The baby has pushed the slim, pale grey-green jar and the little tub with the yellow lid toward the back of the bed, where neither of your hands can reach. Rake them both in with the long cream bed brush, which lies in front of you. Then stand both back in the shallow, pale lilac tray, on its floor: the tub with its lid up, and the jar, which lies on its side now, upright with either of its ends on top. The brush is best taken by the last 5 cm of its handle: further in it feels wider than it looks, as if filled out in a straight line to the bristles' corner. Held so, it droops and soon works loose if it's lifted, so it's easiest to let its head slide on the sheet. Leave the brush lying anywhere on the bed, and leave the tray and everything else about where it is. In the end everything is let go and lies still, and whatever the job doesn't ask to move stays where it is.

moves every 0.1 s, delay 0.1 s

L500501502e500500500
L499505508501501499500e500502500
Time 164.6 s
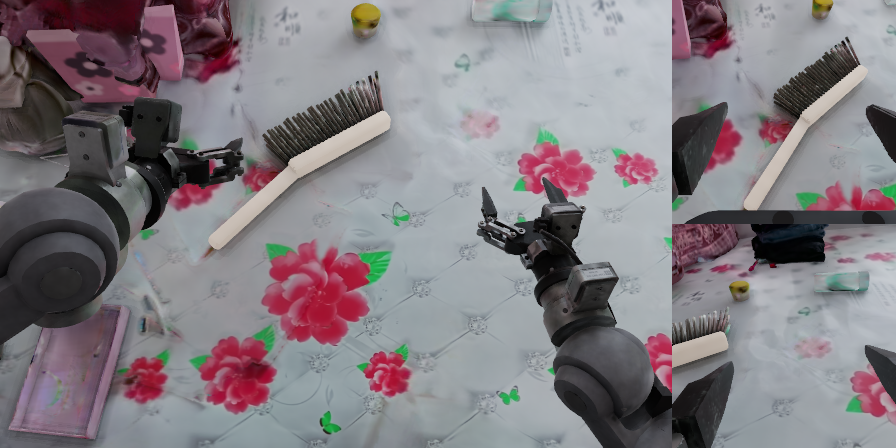C564 R553669351488527596599498513089e612680210 L449635353516560578598500481088e364591239

L498510515502503497500e499504501
L495519520501503496500e498506501
L492526524502504497500e498507502
L491533524502506498500e498508502
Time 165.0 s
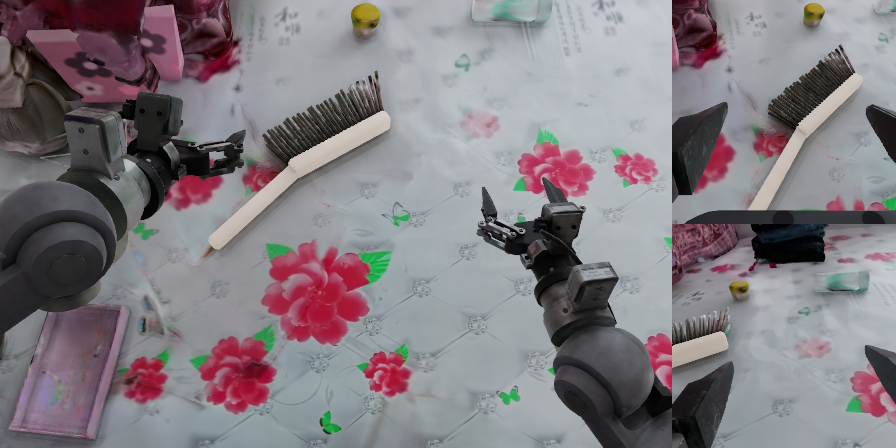C564 R553669351488527596599498513089e612680210 L449640361524555580596497474088e363592240

L488542520501508499500e497509501
L487548514501510500500e497510500
L485556506499512501500e497510500
L485562496497513503500e497510500
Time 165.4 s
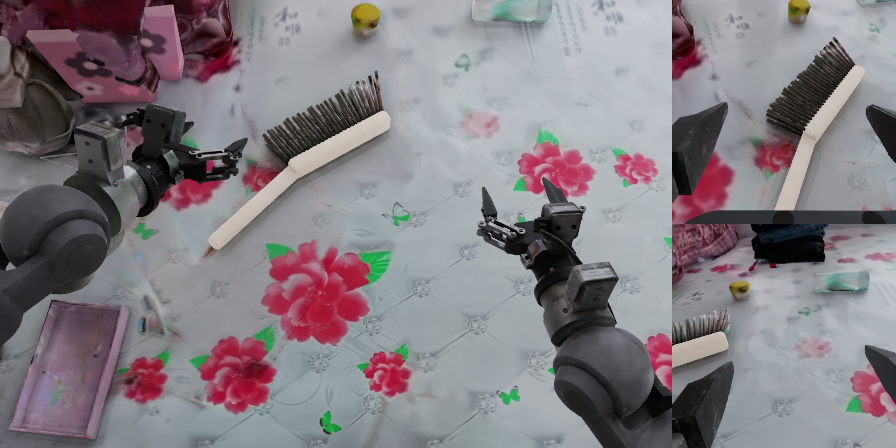C564 R553669351488527596599498513089e612680210 L446657367537553576590497457088e363596240

L484565488496514505500e498509500
L486565479495514505500e498508500
L485561475494513504500e498508500
L487553473494512504500e498507499
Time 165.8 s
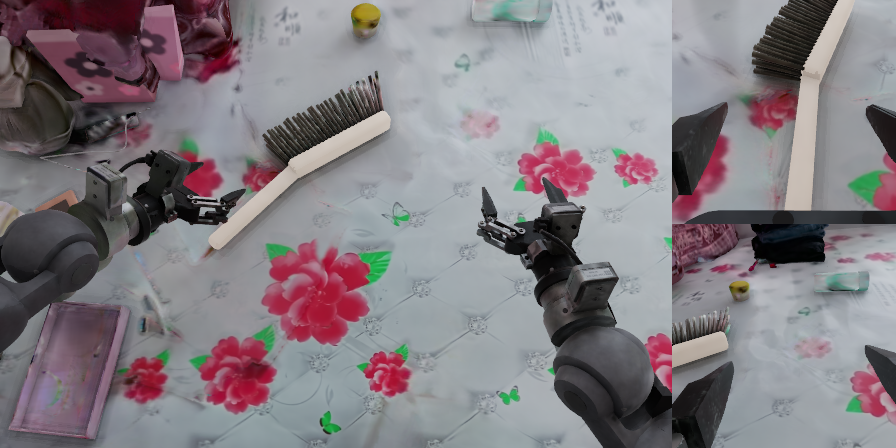C564 R553669351488527596599498513089e612680210 L442682359549560563579500438088e362599240

L488540477495509504500e499505499
L492524485497505502500e499502500
L496510495e500501500
L498503499
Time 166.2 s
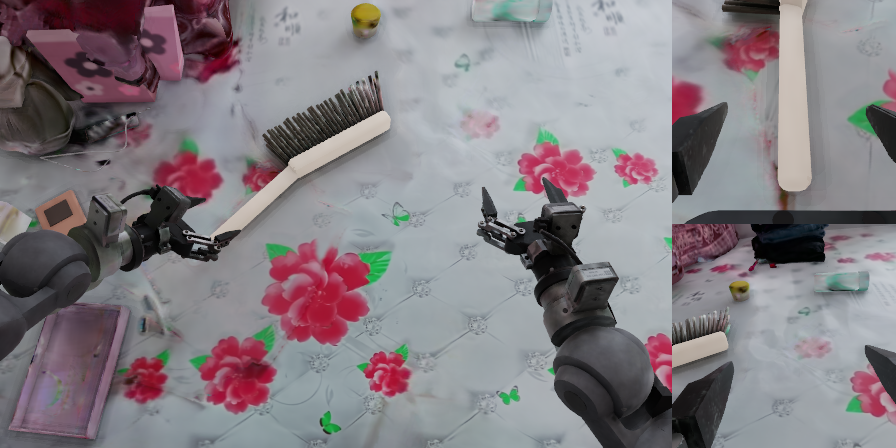C564 R553669351488527596599498513089e612680210 L439693352552564556573500432088e361601240

hold
hold
hold
L501509502500500500478
L502518503500500500478
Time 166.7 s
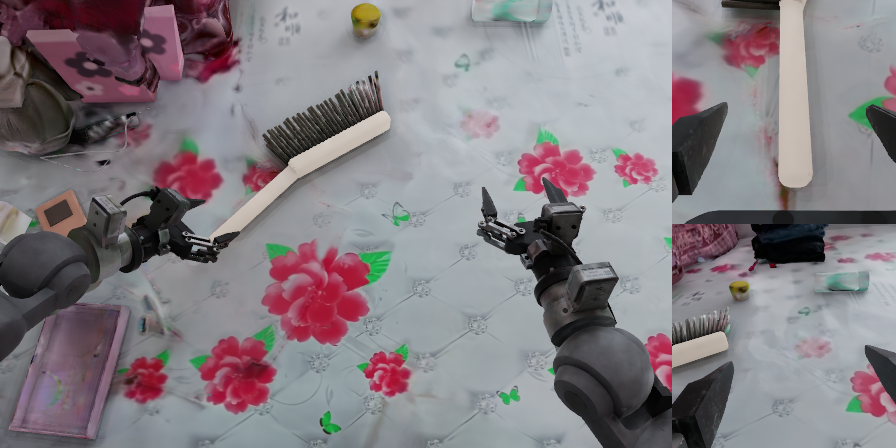C564 R553669351488527596599498513089e612680210 L439694353552564556573500432083e362601242

L502524502499500500483
L502522502499499500494
L501518503
L502514502
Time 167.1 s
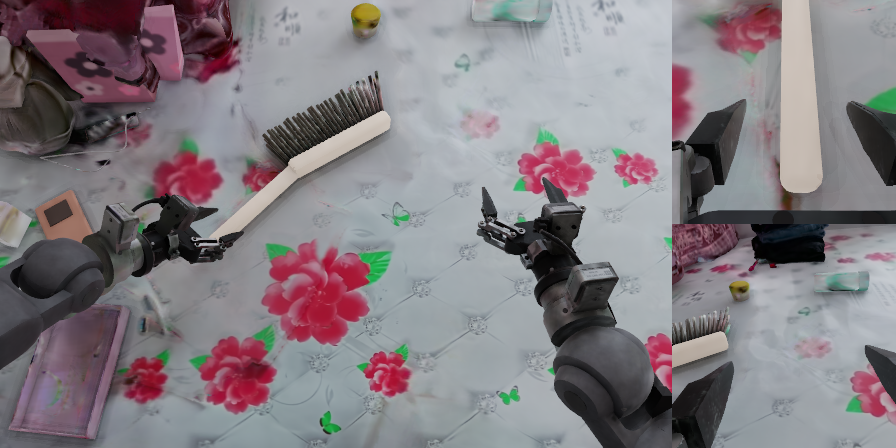C564 R553669351488527596599498513089e612680210 L440703354552564556574500432066e363601247

L501509502
L500508500
L500507501
L500508500
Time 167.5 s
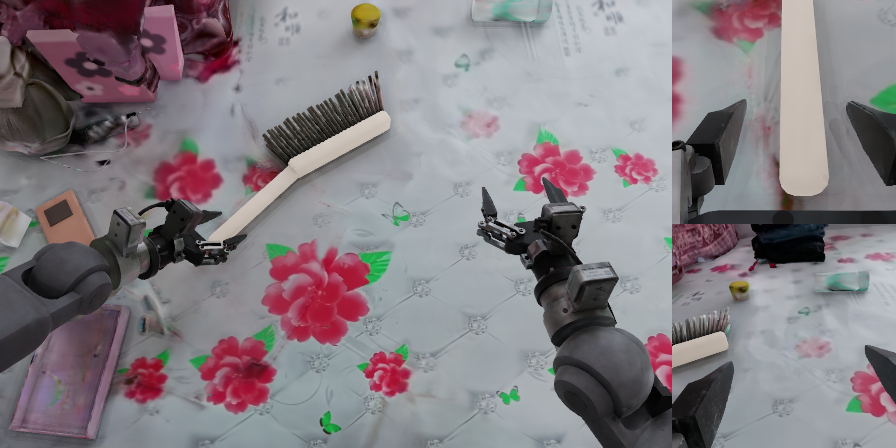C564 R553669351488527596599498513089e612680210 L440706354552564556574499432066e364602250

L501508501
L501508501
L500506500
L500503500
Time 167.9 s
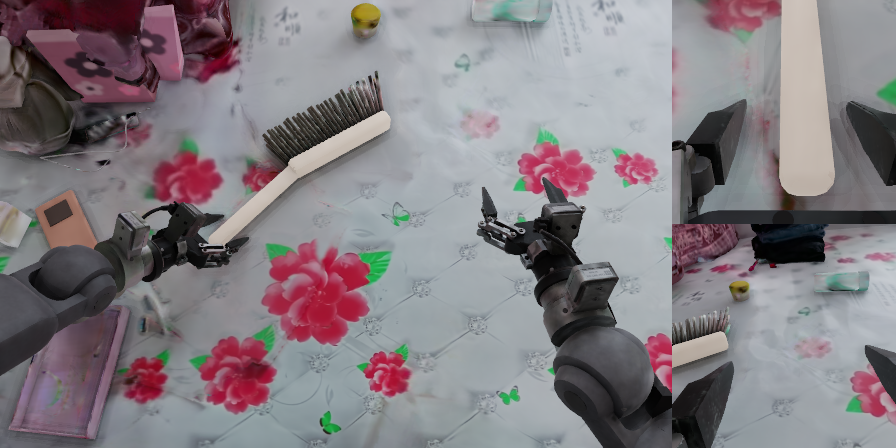C564 R553669351488527596599498513089e612680210 L440709354552565556574499432066e365602251

hold
hold
hold
L500500501500500500460
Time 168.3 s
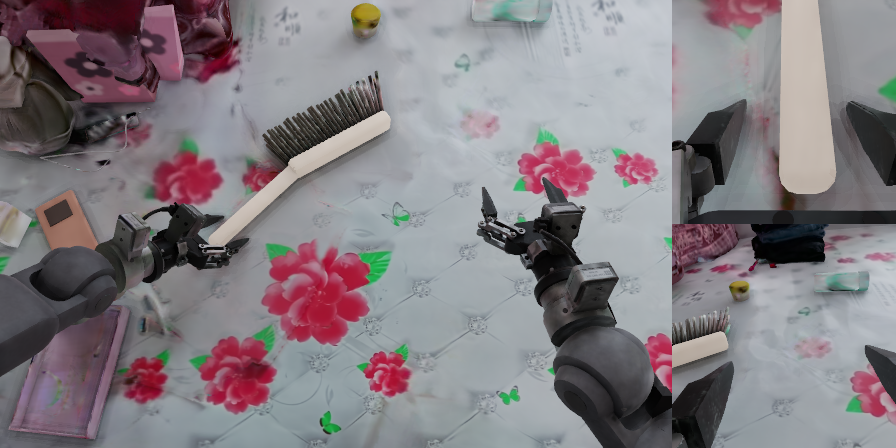C564 R553669351488527596599498513089e612680210 L440709354552565556574500432066e365602251

L500500501500500500460
L500500500500500500460
L501500500500500500460
L501500500500500500460
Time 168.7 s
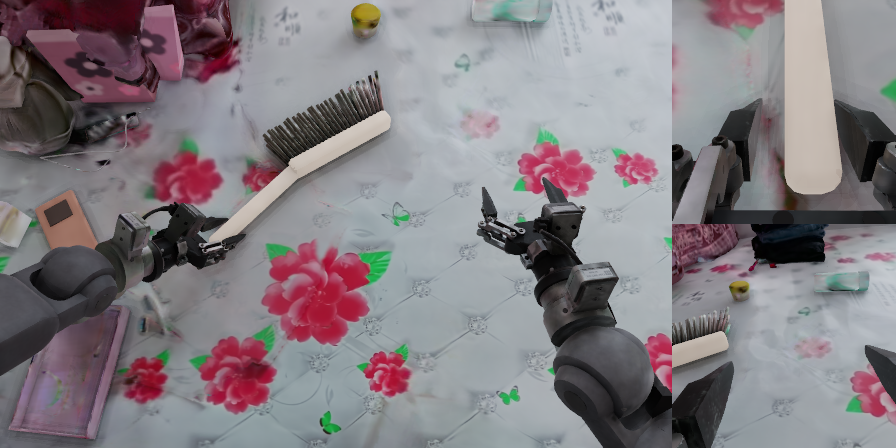C564 R553669351488527596599498513089e612680210 L440709354552565556574500432046e365602252

L501500500500500500460
L500500499
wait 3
L500499513500496500490
L499499528500491500490
Re516483505 L499498537501489501490
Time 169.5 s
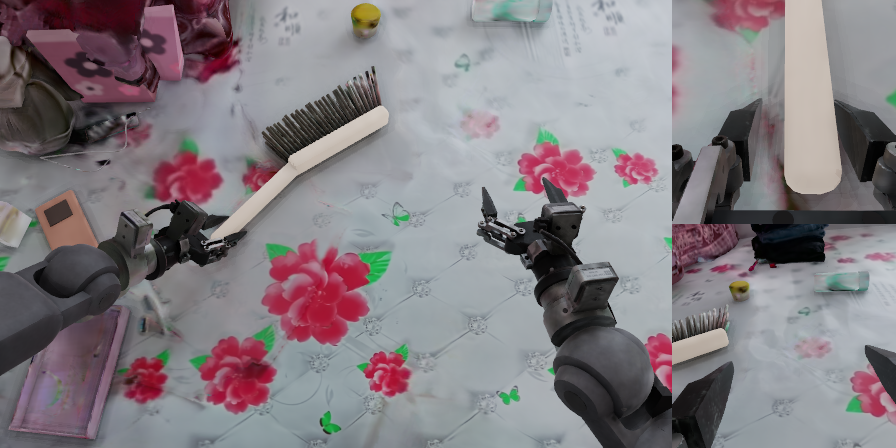C564 R553669351488527596599498513089e613679210 L440709359548565559578499437046e367602255

Re521477507 L498499538501489501490
L498500538500489500490
L497500525500493500490
Re516480506 L497499526501493501490
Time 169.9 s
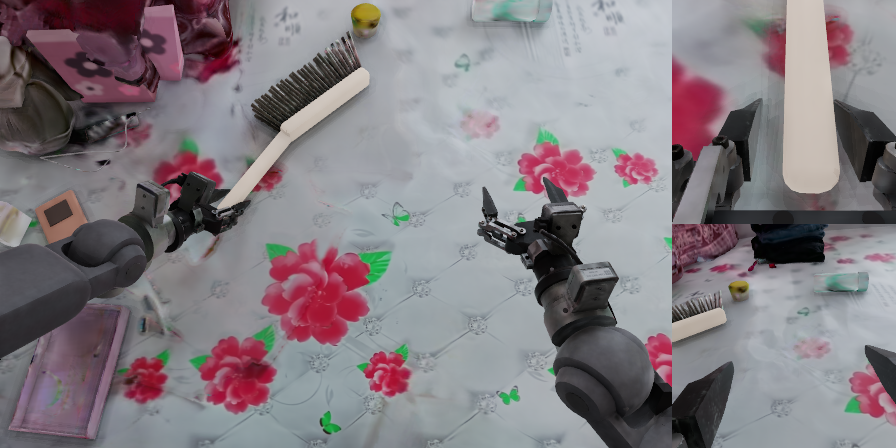C564 R553669351488527596599498513089e617674211 L440709372540564565586499449046e373602265

Re520474508 L497500533500490500490
L499498539501489500490
L497499526501493501490
Re512483505 L500499525500495501490
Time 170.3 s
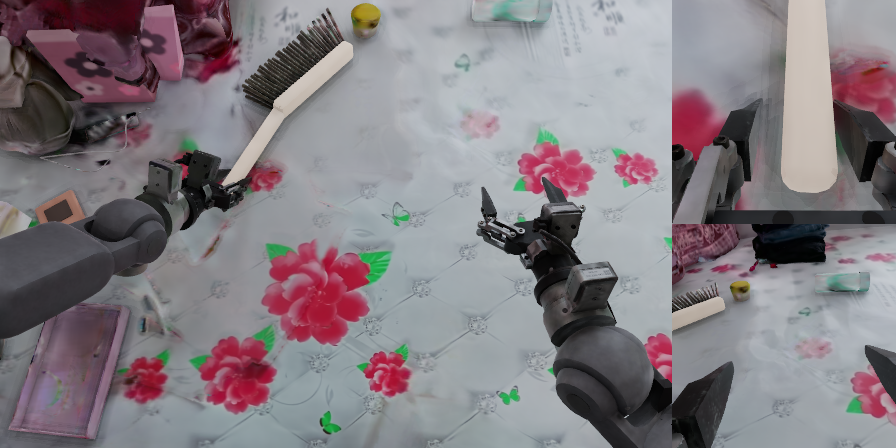C564 R553669351488527596599498513089e620670213 L440709384531564570592500460046e378604273

Re514480506 L500499533500493500490
L501498540501491500490
L499499526501494500490
L500498526
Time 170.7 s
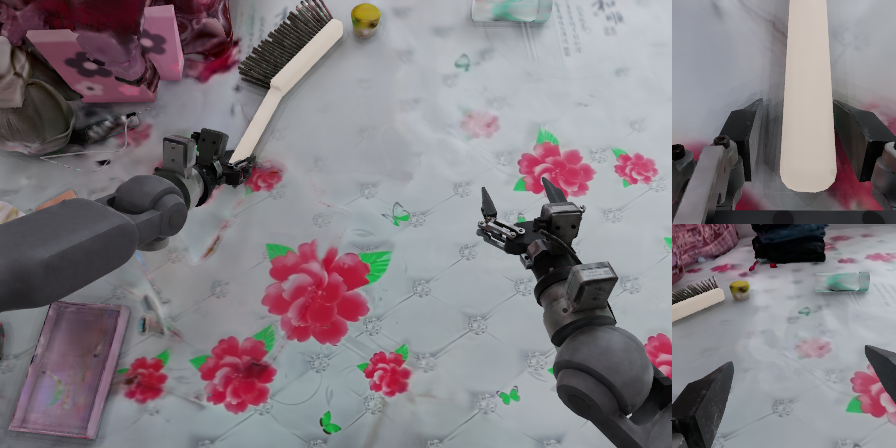C564 R553669351488527596599498513089e623666214 L441709396524564573595499469045e385605280

Re509486505 L501499533
Re509486505 L502498540
L499498526
L499497525501503501490
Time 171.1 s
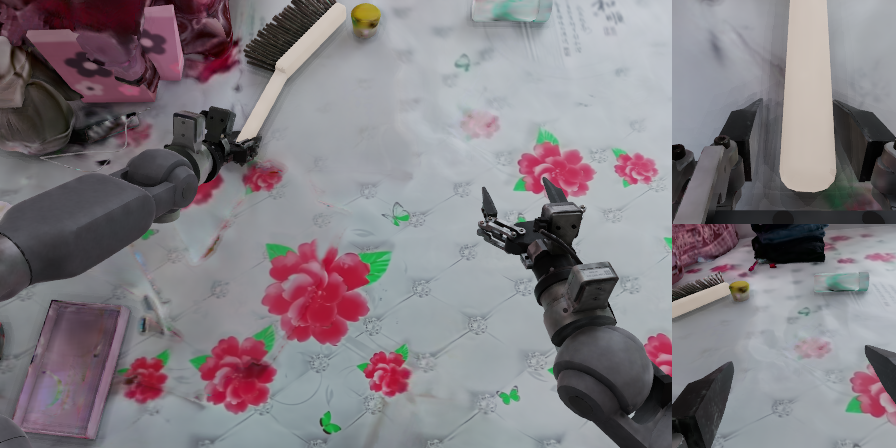C564 R553669351488527596599498513089e625664215 L442709407524564573595499469045e392608286

L503499529500507501490
L505498528501509501490
Re505491503 L502498521501508500490
Re505491503 L503498515501509500490
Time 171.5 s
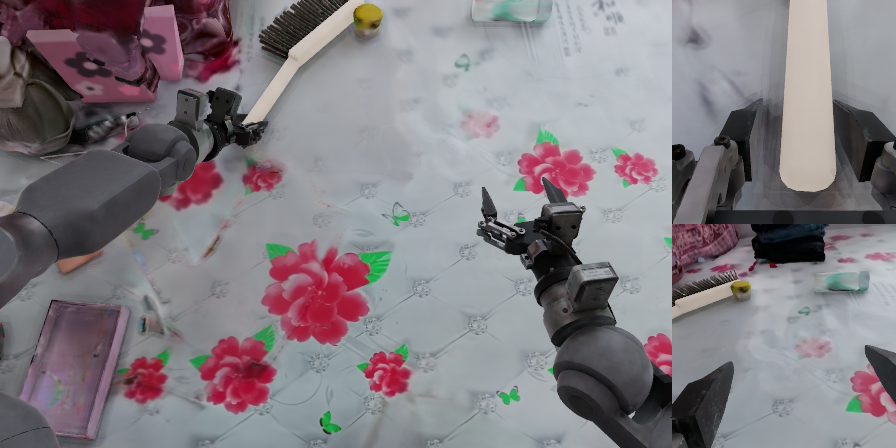C564 R553669351488527596599499513089e625663215 L446709416534565569590499457045e398611291

L507498512501511501490
L510499508501513501490
L509499505501514501490
R505500500499501500500 L509499502500514501490
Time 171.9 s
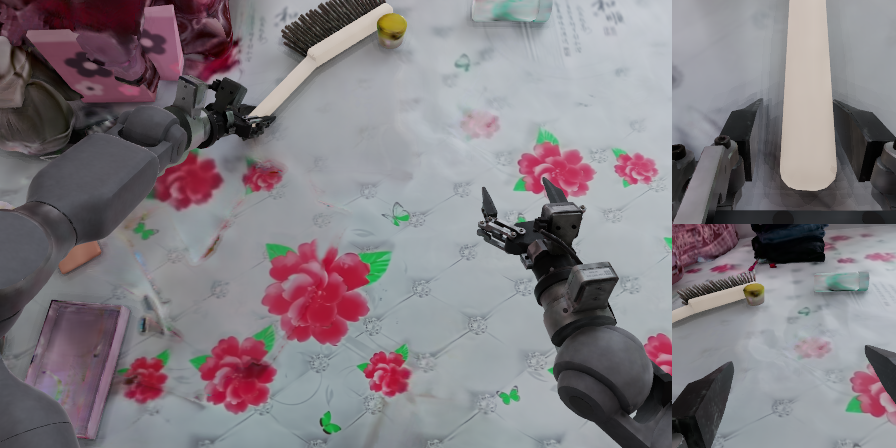C564 R553669351488527596599498513089e626661215 L451709418547564561580499440045e403615294

R511500500498501500500 L509499501501513501490
R518499500497502500500e511479497 L510499499501513500490
R522499500496502500500 L510500495500513500490
R525498500496502499500 L509499494501512501490
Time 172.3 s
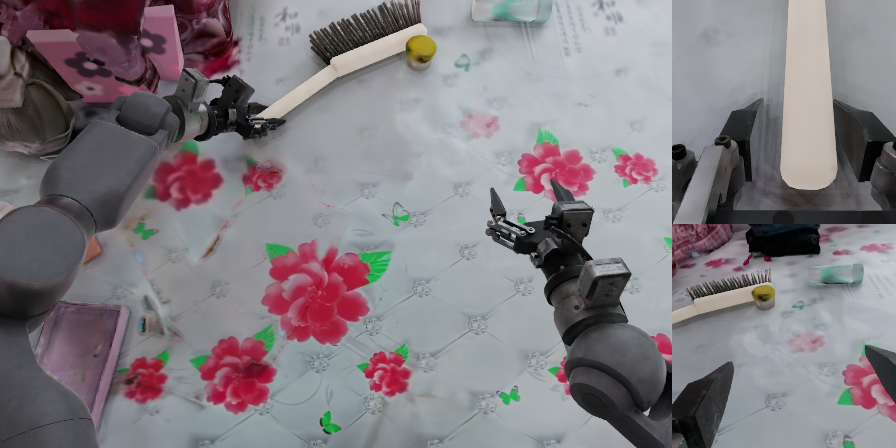C564 R559669351490532594599500511089e629656214 L457709415558564549566498425045e409620297

R526499501496503499500 L509499493501512501490
R526499501496503499500 L510499490501512501490
R525499500496503499500 L510500489501512501490
R525499500496503499500 L510500487500512500490
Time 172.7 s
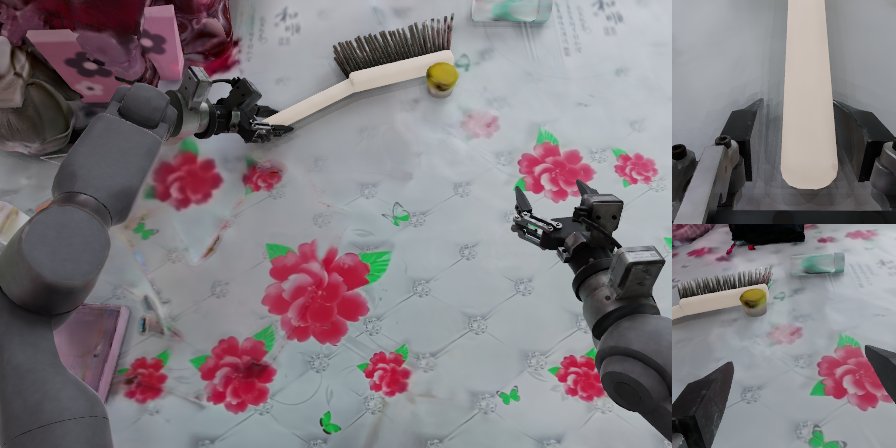C564 R568669351493537592600500507089e633646212 L462709410566564538551499414045e413624298

R525500500496502499500 L510500486500512500490
R526500500496502499500e509466495 L509500485501511501490
R526500500496503499500 L508499485501511501490
R525500500495503499500 L509499481500511500490
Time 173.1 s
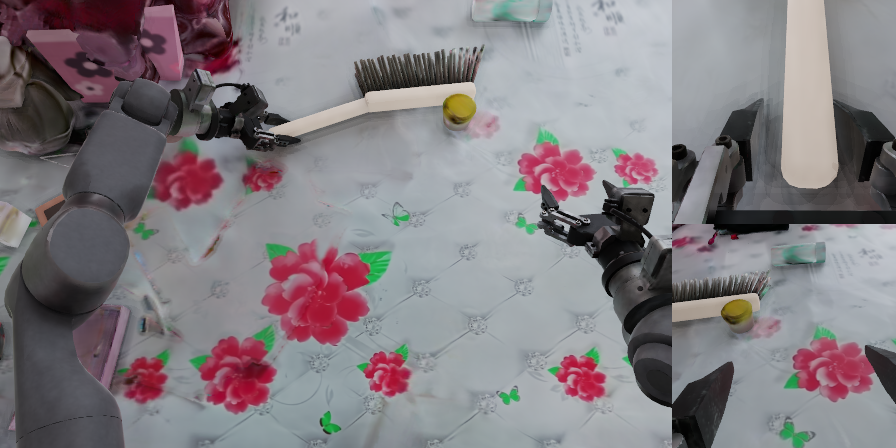C564 R577669350496543590600500504089e635637210 L466709403572564526535499406044e416627299

R525500500495502499500 L508500482501511500490
R516498501 L507501479500511500490
R507499501e501492499 L506501479500510501490
Re502489502 L505500478500510501490
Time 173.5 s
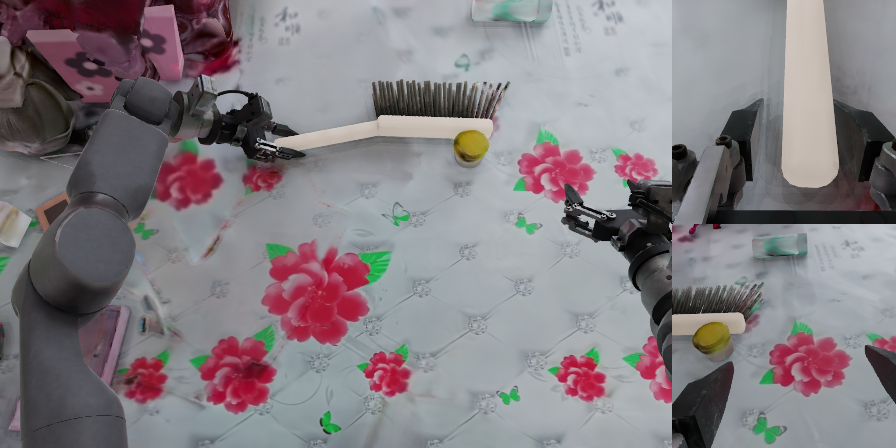C564 R583669350498547588600500502089e636633208 L470709395575564515520500402044e416626300

L504499475500511500490
L503499485500503500490
L503499494500494500490
L508498493500488500490
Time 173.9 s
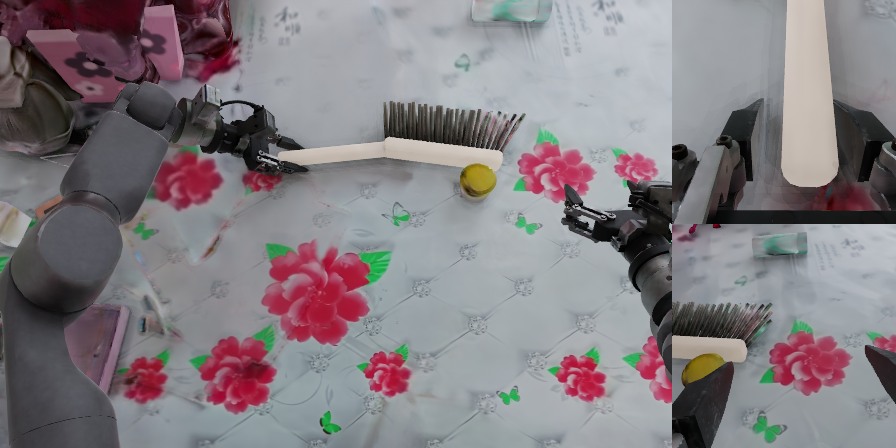C564 R584669350498547588600500503089e636631208 L471709389575564513517500401044e412620298

L512499488499485500490
Re501492502 L517499483498484499490
Re501492502 L518499483499484499490
L517499483499484500490
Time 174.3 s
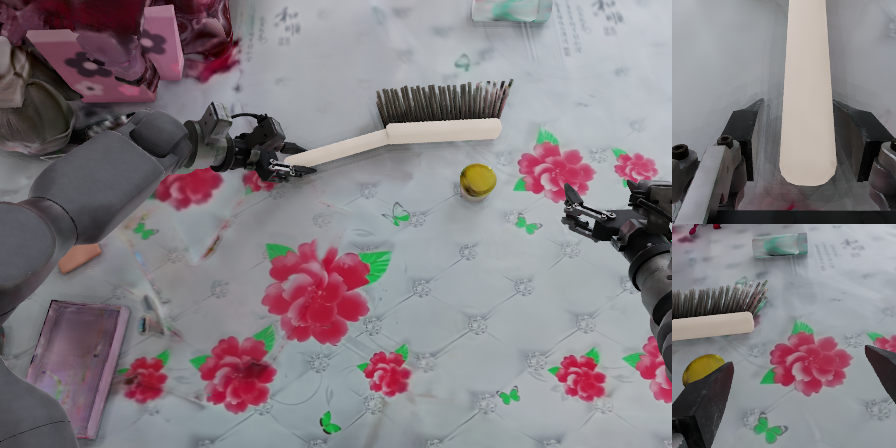C564 R584669350498547588600500503089e636630208 L475709387569564532542501409044e402608293

L518499484499483500490
L519498485499483499490
L519499485499484499490
L520498487500484499490
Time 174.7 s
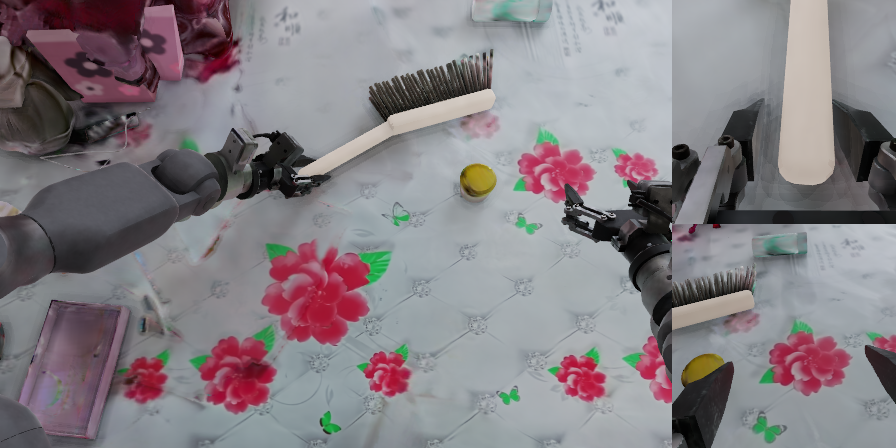C564 R584670350498547588600500503089e636630208 L480710383558565549564501423043e398602289

L520497488500483499490
L521498488499483499490e510495505
L523498488499484499490e515497508
L524497489500484500490
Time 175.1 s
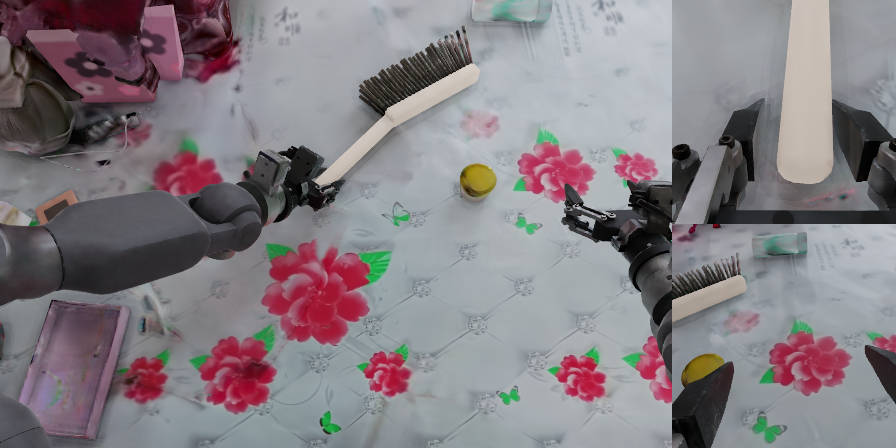C564 R584669350498547588600500503089e636629208 L487710379543565563583500444043e401601291

L523498490500483500490
L525499489500484499490
L525499490500483499490
L525500491500483500490
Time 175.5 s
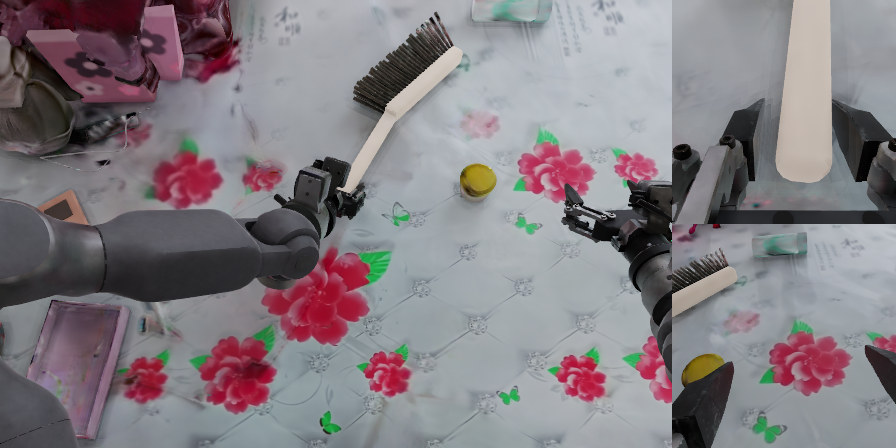C564 R584669350498547588600500503089e636629208 L494709376524565572595500468042e411603296

Re501495501 L527499491500484500490
Re501494501 L525499493500484499490
L520498496501486499490e528520510
L516499498501489499490e521520507
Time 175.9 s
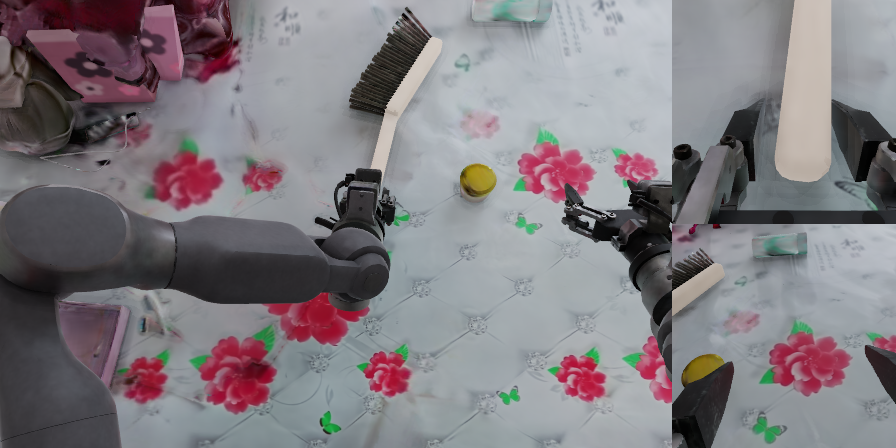C564 R584669350498547588600500503089e637628208 L503709372507565576600501490042e425607301

L513500498500491499490
L510499499500493500490
L508498500500494500490
L507499501500494500490e508516502
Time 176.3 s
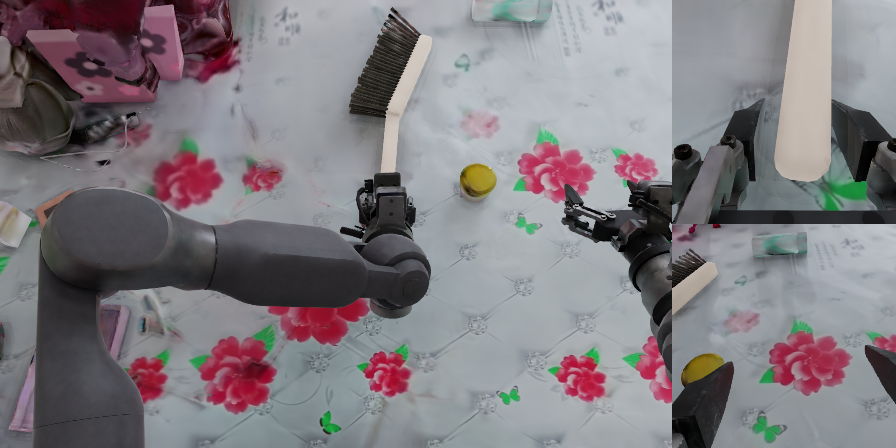C564 R584670350498547588600500503089e637628208 L508709371499565576600500501042e432613303

L507499501501494500490e507518502
L508501499500495499490
L507499499500496499490
L503499501
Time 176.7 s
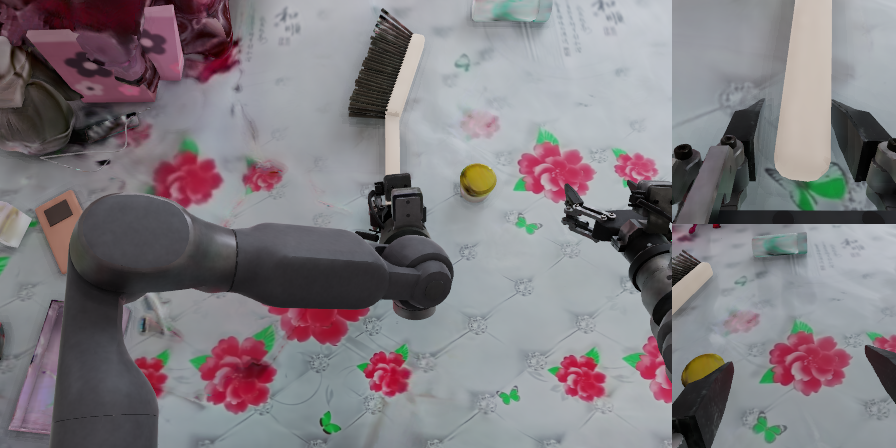C564 R584669350498547588600500503089e637628209 L511709370494565576600500508042e435617304

hold
hold
hold
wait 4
L500499500500500500540
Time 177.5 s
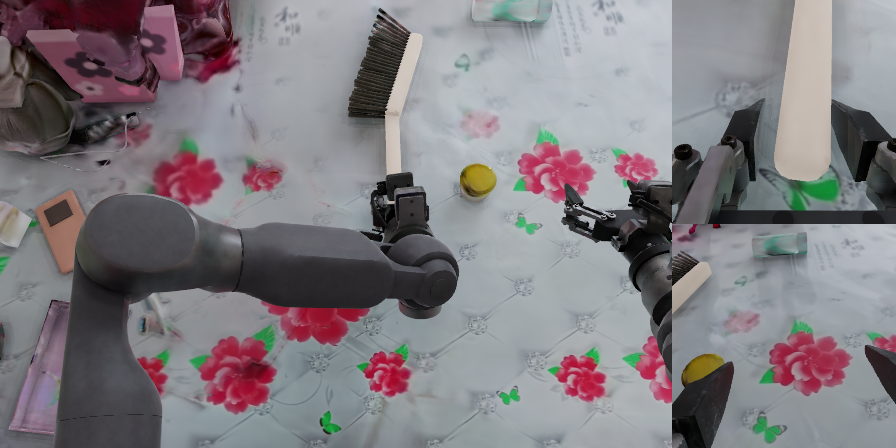C564 R584669350498547588600500503089e637628209 L511709371493565576600500509042e436617304

L500500500500500500540
L500500500500500500540
L500500500500500500524
L500500500500500500510
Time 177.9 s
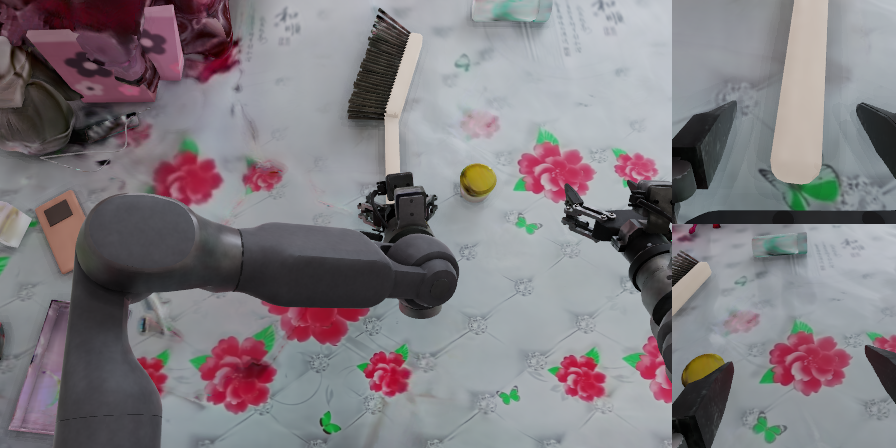C564 R584669350498547588600500503089e637628209 L511709371493565576600500509084e436617304

hold
hold
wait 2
L501488499500502500500
L502476497500504500500
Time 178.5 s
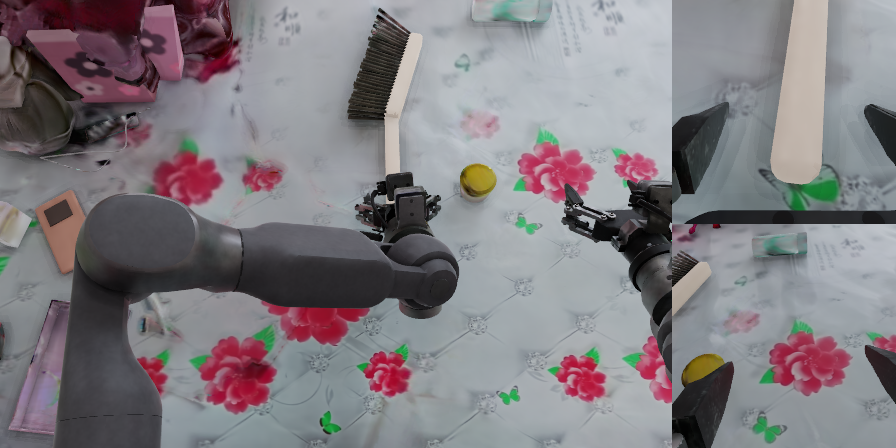C564 R584669350498547588600500503089e637628209 L511708370494565576600500508087e435615303

L506460497500509500500
L510453495500513500500
L517464497500515500500
L525481498499518500500
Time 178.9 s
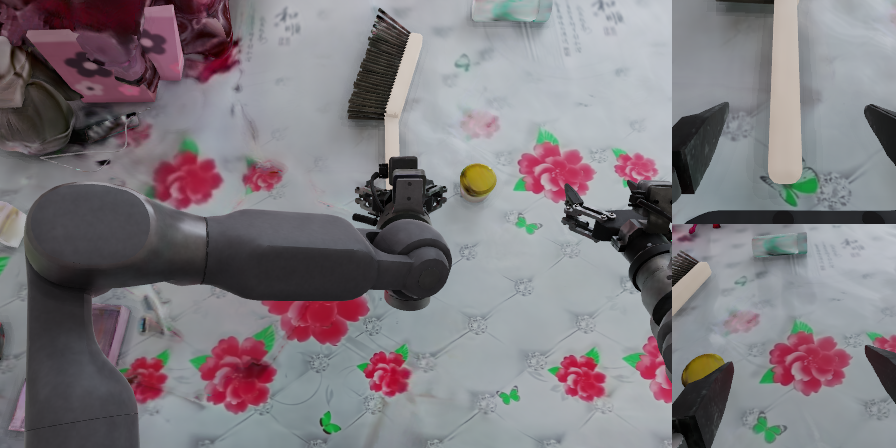C564 R584669350498547588600500503089e637628209 L515692369507565576600500491087e429608302

L526492499499519501500e487500497
L524493503499518501500e488503498
L526496501498517500500
L524495503499517500500
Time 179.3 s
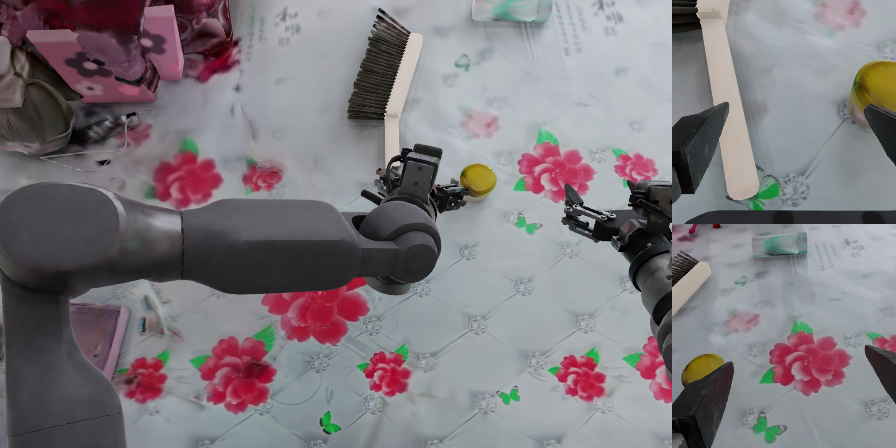C564 R584669350498547588600500503089e637628209 L528690368527567569593500464087e425605301

L524494504499518501500
L522494505499517501500
L520495506499515501500e500502500
L517497504500513501500e501504501
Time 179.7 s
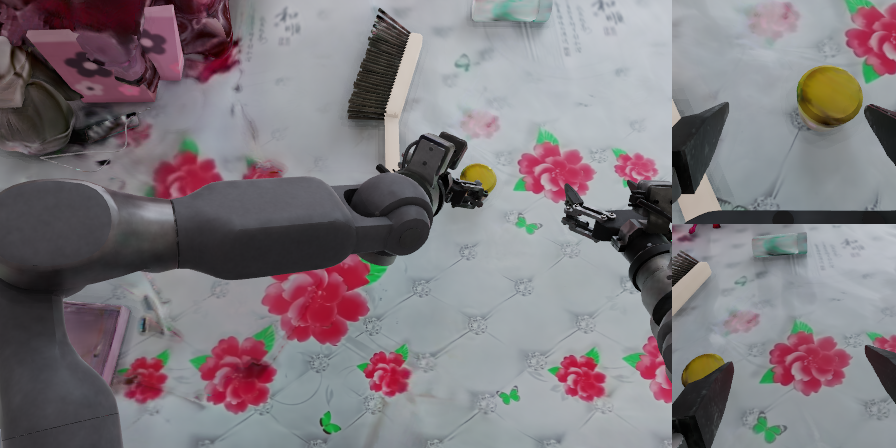C564 R584669350498547588600500503089e637628209 L538688369543568559580501441087e424604301

L515497503499510500500
L508499501499506500500
L506498503500505500500
L507499502500506501500
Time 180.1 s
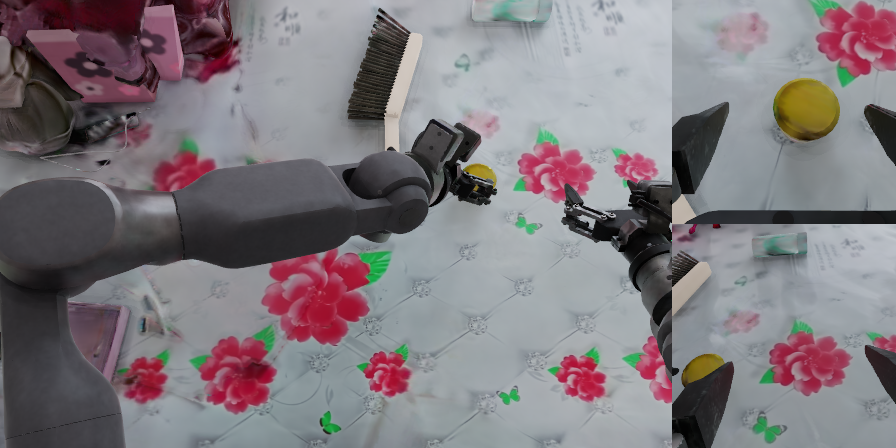C564 R584669350498547588600500503089e637628209 L544687369550569552573499431087e425605301

L506499503500505501500e502504501
L506499502500504501500e501505501
L506499501499504500500
L507499500500505500500
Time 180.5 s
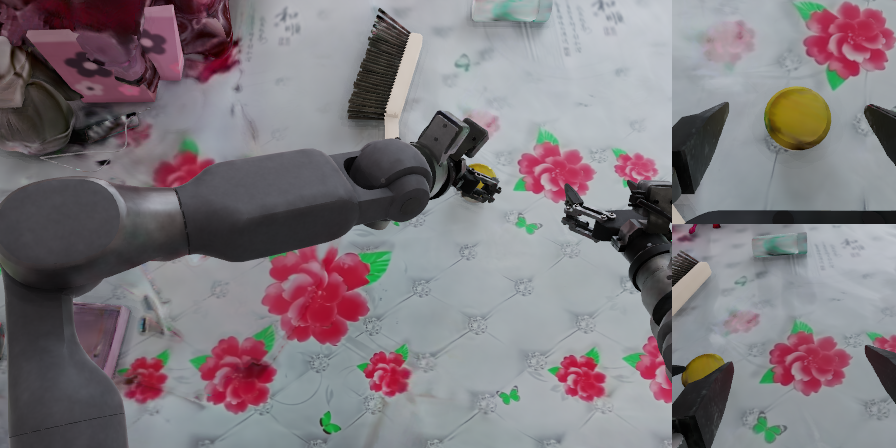C564 R584669350498547588600500503089e637628209 L546686370553569548568500426087e426605301

L506500501500505500500
L503501500
L498501502
L498502501
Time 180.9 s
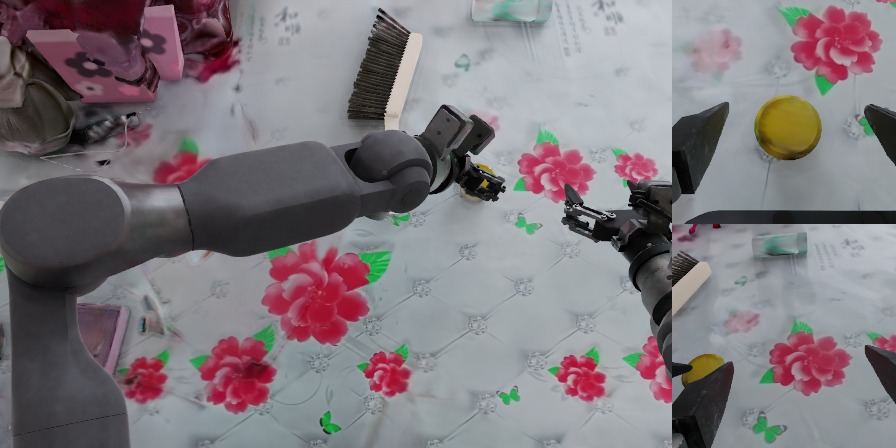C564 R584669350498547588600500503089e637628209 L548686370556569546564499424087e427605301

L498502500
L498502500
L499502500
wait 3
L502510502
L504520503
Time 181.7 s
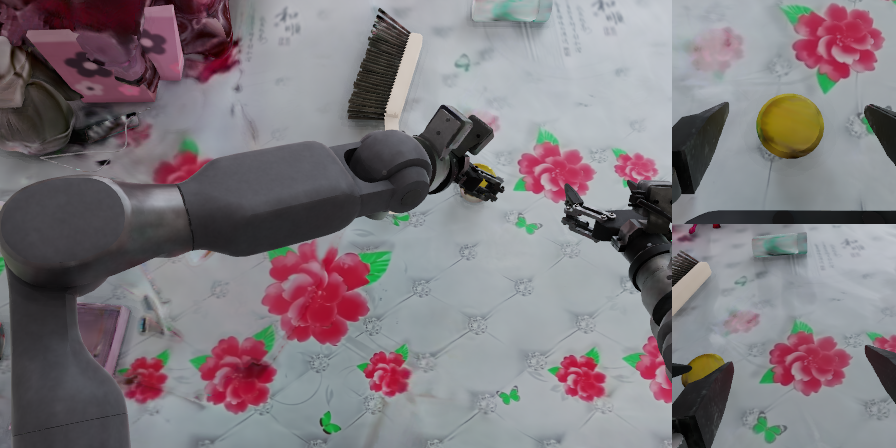C564 R584669350498547588600500503089e637628209 L548687370555569546564500423087e428607302

L505528504
L504526504
L503521505
L503515504
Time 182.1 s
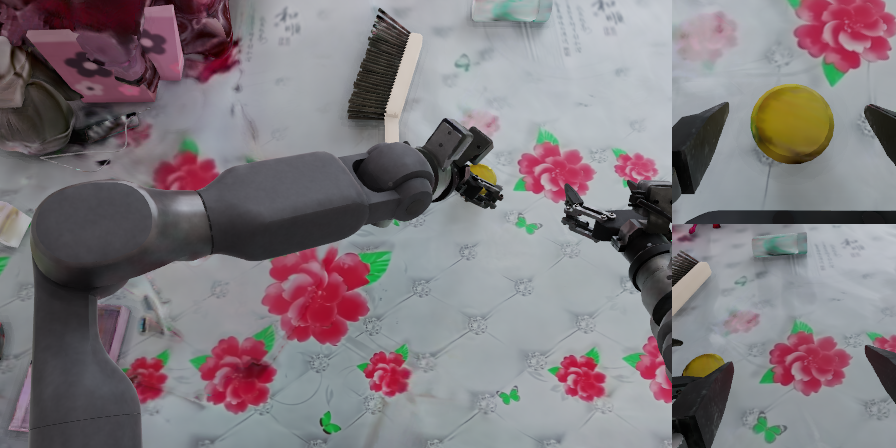C564 R584669350498547588600500503089e637628209 L550697372555570546564500423087e431611303

L503512503
L503511502e502515501
L502510502e501516501
L502508501
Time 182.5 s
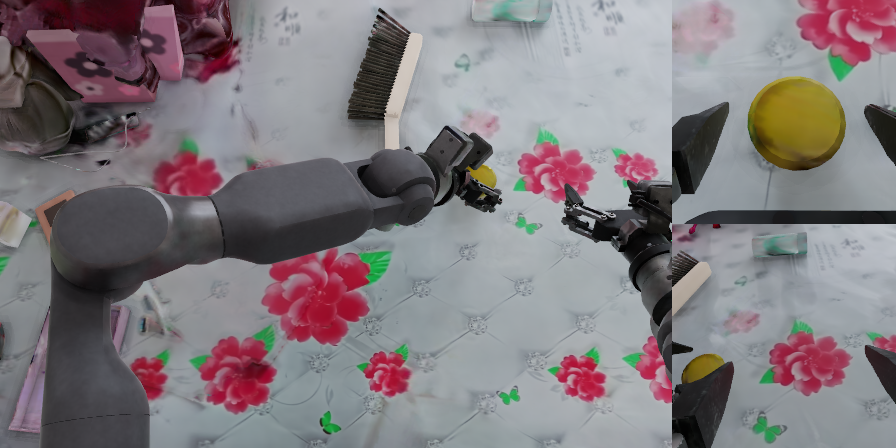C564 R584669350498547588600500503089e637628209 L551702372555570546564500423087e432615303

L502505503
L503506502
L503507502
L501506501
